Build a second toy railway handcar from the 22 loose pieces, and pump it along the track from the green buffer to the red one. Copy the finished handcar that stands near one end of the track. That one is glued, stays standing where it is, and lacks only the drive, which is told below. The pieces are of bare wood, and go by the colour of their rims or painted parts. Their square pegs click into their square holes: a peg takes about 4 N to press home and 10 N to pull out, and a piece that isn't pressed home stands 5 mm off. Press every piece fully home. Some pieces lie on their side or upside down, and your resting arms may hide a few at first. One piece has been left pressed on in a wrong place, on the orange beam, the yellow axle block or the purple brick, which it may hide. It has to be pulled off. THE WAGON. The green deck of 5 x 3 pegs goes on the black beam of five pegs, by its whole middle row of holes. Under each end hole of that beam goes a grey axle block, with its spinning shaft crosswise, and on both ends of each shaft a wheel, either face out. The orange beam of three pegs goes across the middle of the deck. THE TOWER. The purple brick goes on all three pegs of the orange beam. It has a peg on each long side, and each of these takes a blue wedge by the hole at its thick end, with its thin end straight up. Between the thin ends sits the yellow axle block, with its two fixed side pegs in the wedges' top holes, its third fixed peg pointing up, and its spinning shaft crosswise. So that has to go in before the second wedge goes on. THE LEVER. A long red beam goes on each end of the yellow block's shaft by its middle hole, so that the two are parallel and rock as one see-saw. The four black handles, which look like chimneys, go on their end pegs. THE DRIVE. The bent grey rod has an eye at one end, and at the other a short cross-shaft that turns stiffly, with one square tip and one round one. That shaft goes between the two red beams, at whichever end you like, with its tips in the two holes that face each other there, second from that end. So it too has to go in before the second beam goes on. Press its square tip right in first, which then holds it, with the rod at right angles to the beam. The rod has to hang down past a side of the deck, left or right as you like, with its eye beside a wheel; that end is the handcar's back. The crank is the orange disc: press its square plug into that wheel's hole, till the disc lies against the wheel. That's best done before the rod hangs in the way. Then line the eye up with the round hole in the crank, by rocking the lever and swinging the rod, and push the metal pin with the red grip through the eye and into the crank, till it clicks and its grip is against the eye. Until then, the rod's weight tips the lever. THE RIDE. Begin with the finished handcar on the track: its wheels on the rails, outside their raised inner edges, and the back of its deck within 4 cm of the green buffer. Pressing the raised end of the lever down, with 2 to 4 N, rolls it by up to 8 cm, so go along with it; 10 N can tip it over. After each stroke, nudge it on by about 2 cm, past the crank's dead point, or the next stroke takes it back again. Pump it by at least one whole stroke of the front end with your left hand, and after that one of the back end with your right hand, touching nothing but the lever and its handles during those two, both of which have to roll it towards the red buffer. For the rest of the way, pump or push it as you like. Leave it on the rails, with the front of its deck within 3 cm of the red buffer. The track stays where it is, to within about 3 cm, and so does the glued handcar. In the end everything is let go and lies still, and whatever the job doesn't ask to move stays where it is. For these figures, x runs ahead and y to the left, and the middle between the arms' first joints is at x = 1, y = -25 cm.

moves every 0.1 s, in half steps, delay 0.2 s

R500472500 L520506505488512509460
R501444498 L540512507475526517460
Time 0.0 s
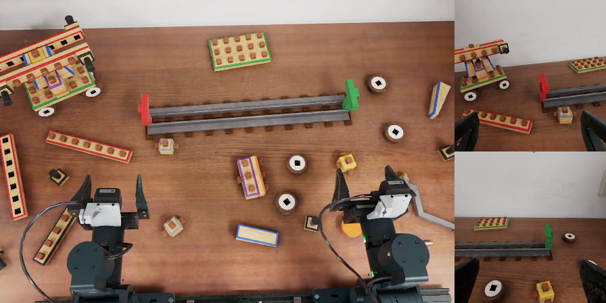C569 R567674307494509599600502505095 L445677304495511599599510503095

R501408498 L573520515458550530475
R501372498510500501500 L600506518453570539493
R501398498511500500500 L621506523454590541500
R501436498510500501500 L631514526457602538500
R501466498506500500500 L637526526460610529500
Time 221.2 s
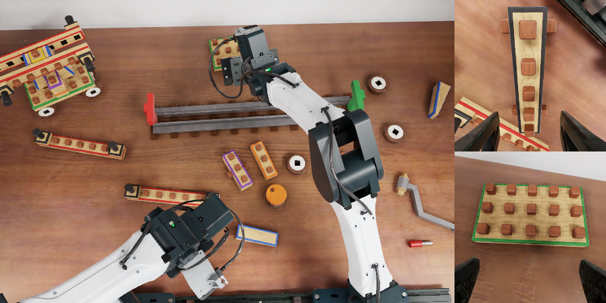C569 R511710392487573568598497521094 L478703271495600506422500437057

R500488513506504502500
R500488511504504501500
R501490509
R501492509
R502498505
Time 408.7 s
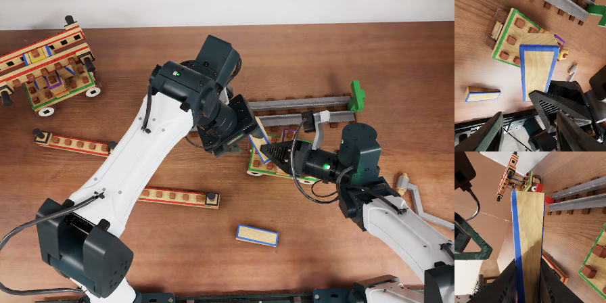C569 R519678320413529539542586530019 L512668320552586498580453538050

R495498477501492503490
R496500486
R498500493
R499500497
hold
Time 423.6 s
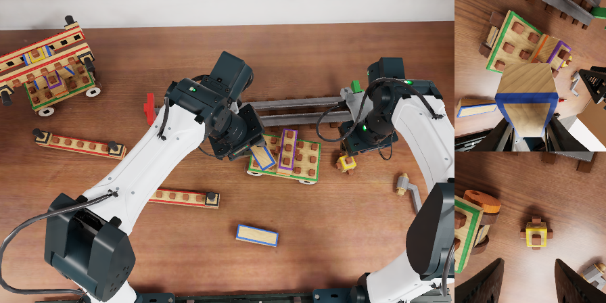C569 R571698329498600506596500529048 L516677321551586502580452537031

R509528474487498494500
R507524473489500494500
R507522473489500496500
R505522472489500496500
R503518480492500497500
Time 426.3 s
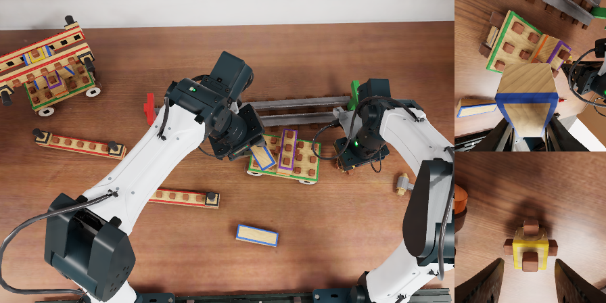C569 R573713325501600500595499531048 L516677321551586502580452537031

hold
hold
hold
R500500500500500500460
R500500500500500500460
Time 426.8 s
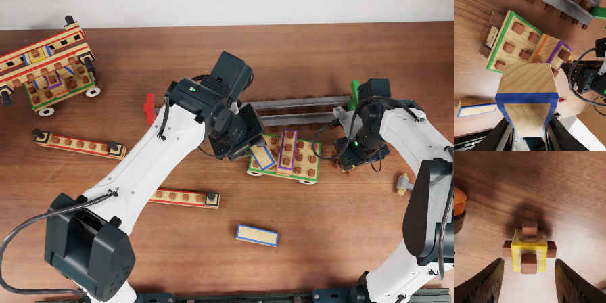C569 R573713325501600500595499531048 L516677321551586502580452537031

R500500500500500500473
R500500500500500500488
R500500500500500500488
R500500500500500500488
hold
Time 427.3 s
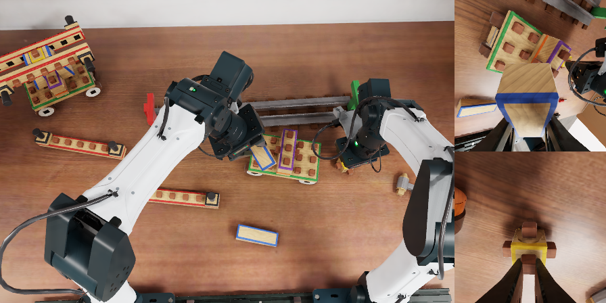C569 R573713325501600500595499531012 L516677321551586502580452537031

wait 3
R500470500
R500440500
R486388497508488501490
R471342511525476502490
R438320502543450504490 L481510493483494500490
R410324486552426508490 L464520488468488501490
R389358461552406508490 L443526480442476497490
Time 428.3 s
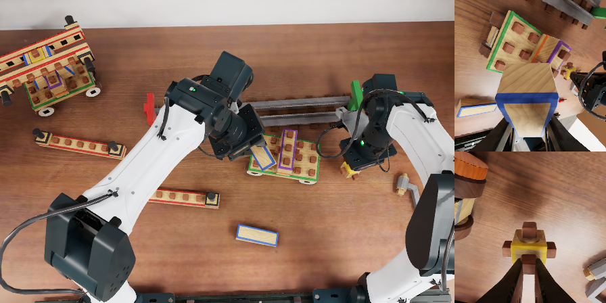C569 R571697320501600499592499539012 L515677320550587500580454538031

R382388444552396510490 L429524479425464491490
R380430437549390506490 L436512478417456484490
R381456440549386504490 L452502475418452480490
R384486449550386503490 L485506471436460478490
R387506454551388501490 L509514467452466479490
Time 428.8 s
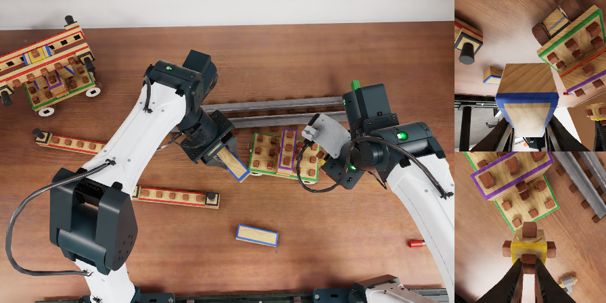C569 R549678311487594531550479584012 L499683314552580469569483571031

R389542461553390499490 L523526457467478484490
R390568464555390500490 L527532454476486490490
R408594455554396496490 L518516466486490493490
R424622444548400489490 L513500475489494494490
R450620442536418483490 L508490482493494495490
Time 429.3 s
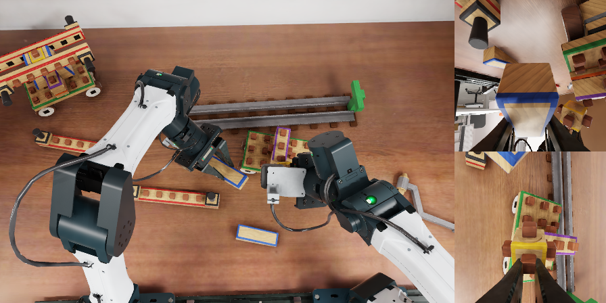C569 R526685309454572551491439579012 L501690310561570463558493581031

R461596453530434481490 L506488483496496494490
R454514486525452494490 L505488485496496494490
R456472504513470498490 L505488485496496494490
R466466505506482502490 L505488487
R467458510508488507490 L503490492
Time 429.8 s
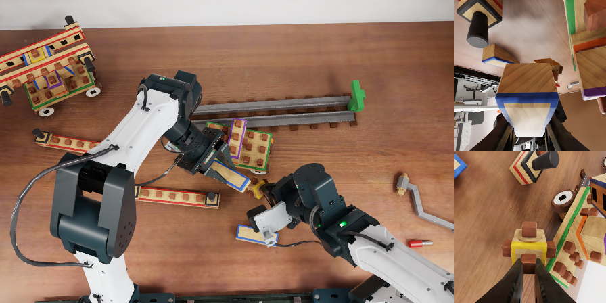C569 R521703303444570544459431559012 L501690309562569462556495582031

R470462507507490509490 L503494497
R473466503506492508490
R473466503506492508490
R473466503506492508490
R480472504504494508490
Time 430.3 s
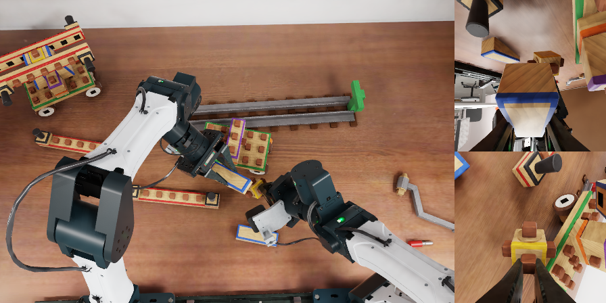C569 R519702304443570543457430556012 L502688308564567462555494583031

R487482502502496505490
R494490500
R498494499
R500494500
R499494502
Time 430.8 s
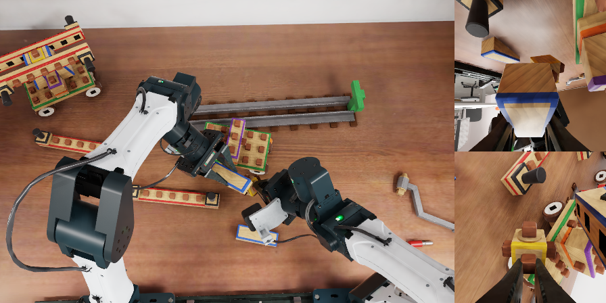C569 R517699305440567543457428554012 L502688308564567462555494583031

R499494502
R499496502
hold
hold
hold
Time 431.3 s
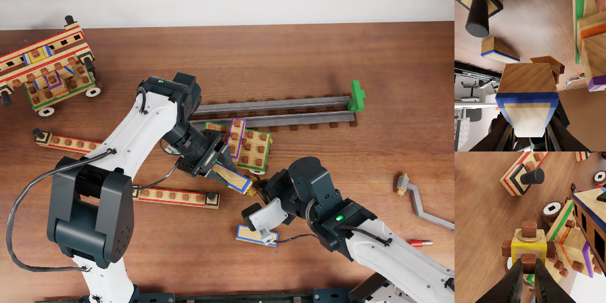C569 R516698305440567543458427554012 L502688308564567462555494583031

R499488491 L501500498
R498476482496500499490
R498468482
R499466491
R500474494498506499490
R502482494497506497490
R503486499499506497490
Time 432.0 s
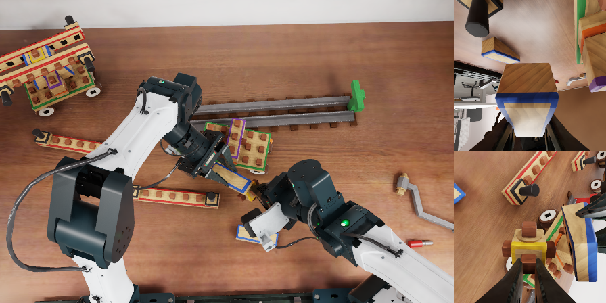C569 R516693300439568540456428554013 L502689307563567462555494583031

R504488499498506499490
R504490499498506499490
R503492499498506499490
R501492498500506500490
R503492497501506498490
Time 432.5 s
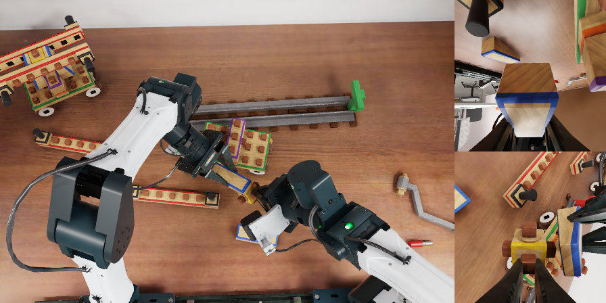C569 R515690299439569539455429555013 L502688307564567462555494583031

R503494497499506497490
R504492499499506497490
R503496503500508500490
R504498506500508500490
R504500506498506499490
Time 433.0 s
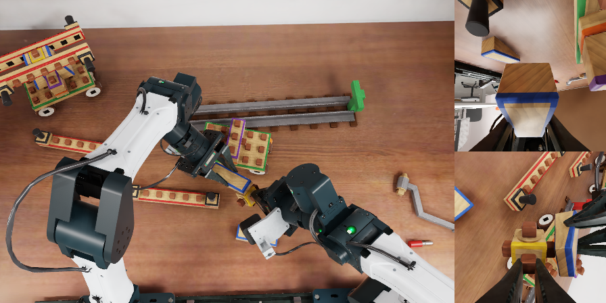C569 R515688297439569539455429555013 L502688307564567462555494583031

R504500506
R504500506
R504502506
R504502506
R504502506
R503500503
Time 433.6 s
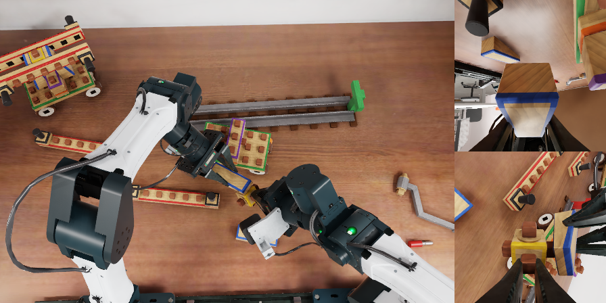C569 R515688297439569539456429556013 L502688307564567463555494583031

hold
hold
hold
hold
R499500497
